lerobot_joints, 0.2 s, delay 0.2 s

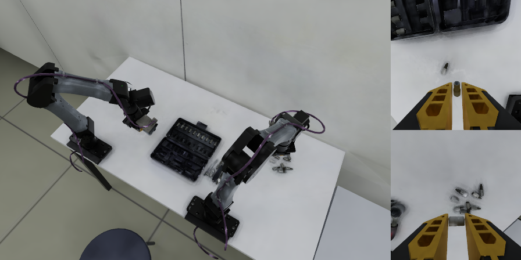R joints -17 103 75 -54 0 -49, 337 -416 83, 12 -4 -99, 52 -85 10, 23. L joints -46 78 46 -50 1 49, 166 133 74, 10 -13 -99, -99 9 -11, 11. Camera -239 -376 1035, 45 27 -85, 51 -86 0
{"right_j1.pos": -17.4, "right_j2.pos": 102.9, "right_j3.pos": 74.6, "right_j4.pos": -54.4, "right_j5.pos": 0.1, "right_j6.pos": -49.1, "right_grip.pos": 25, "left_j1.pos": -46.1, "left_j2.pos": 77.5, "left_j3.pos": 46.4, "left_j4.pos": -49.6, "left_j5.pos": 0.9, "left_j6.pos": 49.3, "left_grip.pos": 11}

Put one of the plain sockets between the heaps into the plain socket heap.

{"right_j1.pos": 7.9, "right_j2.pos": 90.6, "right_j3.pos": 66.5, "right_j4.pos": -62.0, "right_j5.pos": 2.7, "right_j6.pos": -27.6, "right_grip.pos": 14, "left_j1.pos": -9.9, "left_j2.pos": 72.8, "left_j3.pos": 47.8, "left_j4.pos": -60.5, "left_j5.pos": 4.1, "left_j6.pos": 74.5, "left_grip.pos": 0}
